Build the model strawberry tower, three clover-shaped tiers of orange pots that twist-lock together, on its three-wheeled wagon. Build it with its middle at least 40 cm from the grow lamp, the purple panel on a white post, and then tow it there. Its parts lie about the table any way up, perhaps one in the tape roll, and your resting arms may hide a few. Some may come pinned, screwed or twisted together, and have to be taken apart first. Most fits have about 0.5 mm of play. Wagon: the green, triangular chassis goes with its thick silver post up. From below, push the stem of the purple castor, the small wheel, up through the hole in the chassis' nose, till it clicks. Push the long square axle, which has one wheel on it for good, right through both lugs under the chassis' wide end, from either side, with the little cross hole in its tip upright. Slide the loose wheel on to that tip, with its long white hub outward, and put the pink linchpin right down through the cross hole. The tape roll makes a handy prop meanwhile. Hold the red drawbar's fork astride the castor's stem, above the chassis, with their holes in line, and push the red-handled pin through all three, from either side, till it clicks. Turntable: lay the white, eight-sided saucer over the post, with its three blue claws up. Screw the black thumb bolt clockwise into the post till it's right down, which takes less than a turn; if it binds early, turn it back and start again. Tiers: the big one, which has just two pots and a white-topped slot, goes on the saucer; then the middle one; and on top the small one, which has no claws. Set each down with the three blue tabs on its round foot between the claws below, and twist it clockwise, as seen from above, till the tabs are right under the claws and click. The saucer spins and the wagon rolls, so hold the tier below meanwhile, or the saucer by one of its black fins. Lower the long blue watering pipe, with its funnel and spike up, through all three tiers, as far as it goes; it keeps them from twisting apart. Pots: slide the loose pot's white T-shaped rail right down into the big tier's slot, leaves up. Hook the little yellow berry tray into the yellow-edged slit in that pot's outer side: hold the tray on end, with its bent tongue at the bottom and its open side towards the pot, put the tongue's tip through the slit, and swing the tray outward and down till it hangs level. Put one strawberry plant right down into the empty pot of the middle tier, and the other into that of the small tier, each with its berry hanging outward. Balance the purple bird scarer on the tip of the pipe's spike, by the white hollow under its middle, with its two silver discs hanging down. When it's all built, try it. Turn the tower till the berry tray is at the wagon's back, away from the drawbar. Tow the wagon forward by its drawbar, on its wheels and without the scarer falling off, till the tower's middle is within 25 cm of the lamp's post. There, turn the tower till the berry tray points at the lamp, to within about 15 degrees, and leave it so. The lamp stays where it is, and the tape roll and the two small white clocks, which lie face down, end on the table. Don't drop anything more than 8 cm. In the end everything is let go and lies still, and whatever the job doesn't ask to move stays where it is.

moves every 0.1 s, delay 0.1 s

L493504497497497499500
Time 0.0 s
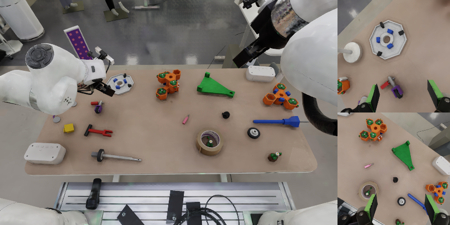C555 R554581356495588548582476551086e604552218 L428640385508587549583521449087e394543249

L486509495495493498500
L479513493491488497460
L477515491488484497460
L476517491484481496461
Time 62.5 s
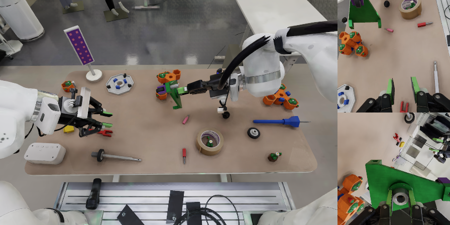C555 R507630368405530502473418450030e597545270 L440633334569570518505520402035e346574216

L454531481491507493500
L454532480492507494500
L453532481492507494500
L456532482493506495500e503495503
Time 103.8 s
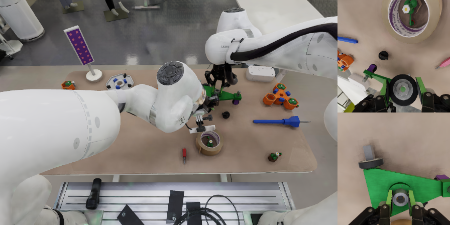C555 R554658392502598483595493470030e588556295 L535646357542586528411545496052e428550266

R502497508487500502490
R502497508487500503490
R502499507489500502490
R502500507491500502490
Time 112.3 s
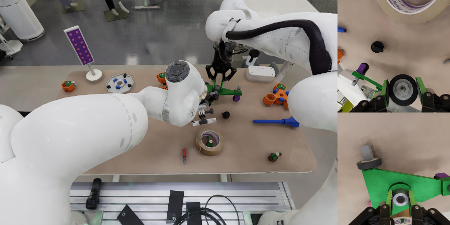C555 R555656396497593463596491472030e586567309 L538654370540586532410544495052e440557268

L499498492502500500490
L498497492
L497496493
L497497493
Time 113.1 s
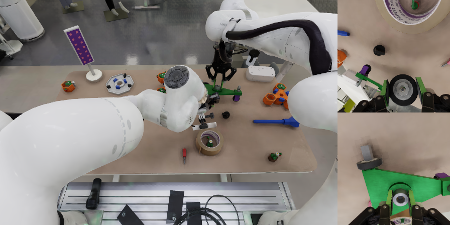C555 R555656396497593463596491472030e586567309 L537653366540585533410544496052e438556266

hold
hold
L500501502
L501502505
L501503507
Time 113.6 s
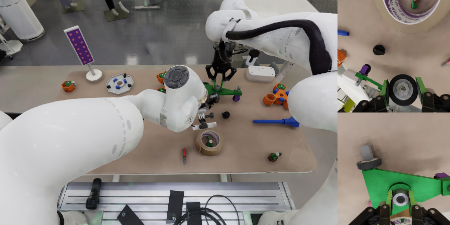C555 R555656396497593463596491472030e586567309 L537653366540585534410544495052e439556267

L503503508
L503502504
L502501502
hold
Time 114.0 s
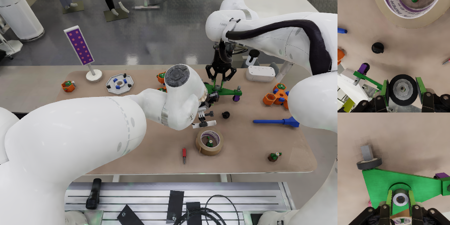C555 R555656396497593463596491472030e586567309 L537654368540585534410544495052e440557268

hold
L502502503499501500490
L502503505
L502503508
L503503507
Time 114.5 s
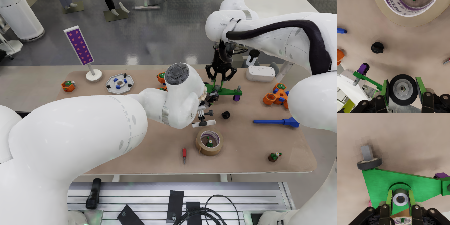C555 R555656396497593463596491472030e586567309 L538654370540585533410544496052e440558268

L503502504
L501501503
hold
hold
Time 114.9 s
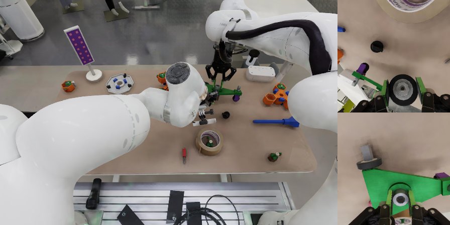C555 R555656397497593463595491472030e586567309 L538655371540585533410544496052e442559269

hold
L500502504
L501503507
L501504509
L501505510
L501503506
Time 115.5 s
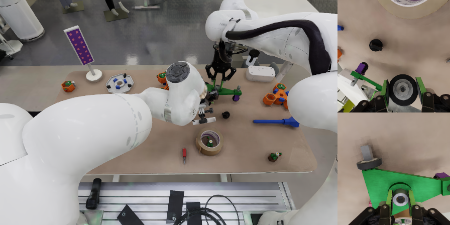C555 R555657397497593463595491471030e586567309 L539656373540585533410544496052e443559271

L500503506e499501508
L500503506501500500490e498501509
L499503507
L499503507
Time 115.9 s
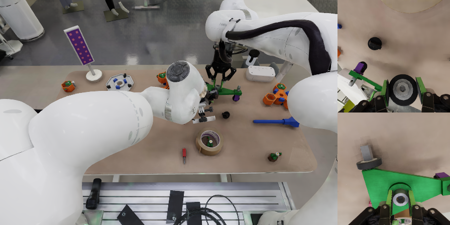C555 R555657397498593463595491472030e586567309 L539657375541585533410544496052e443560273

L499503508
L499503508
L499502505
L499501503
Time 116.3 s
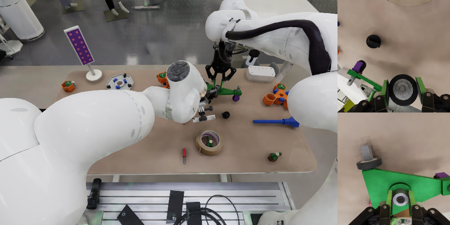C555 R555657397498593463595491472030e586567309 L539658377541585533410544496052e444561274

L499501502e497499504
L499501502e497499504
L498501502
L497500502
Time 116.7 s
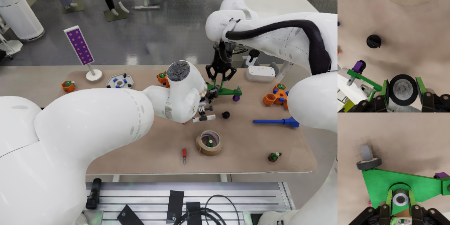C555 R555657397498593463595491472030e586567309 L540658377541585533410544496052e443561275

L498500502
L498500501
hold
hold
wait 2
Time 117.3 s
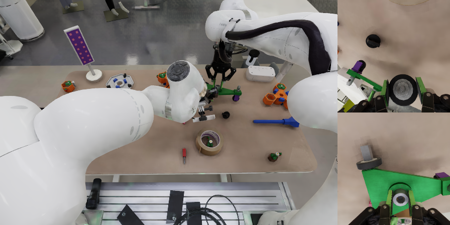C555 R555657397497593463595491472030e586567309 L539658377541585533410544496052e443561275

hold
L499500501501500500516
L499500501501500500516
L499500501500500500516
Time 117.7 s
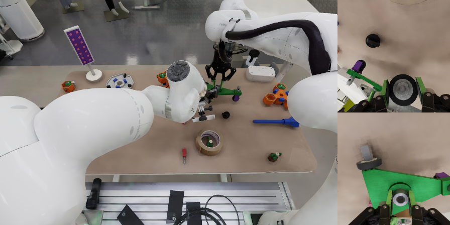C555 R555657397498593463596491472030e586567309 L539658378541585534410544496056e443561275

L501501498499501500511
R497499502 L504500496
R497499502 L504500498
R497499501
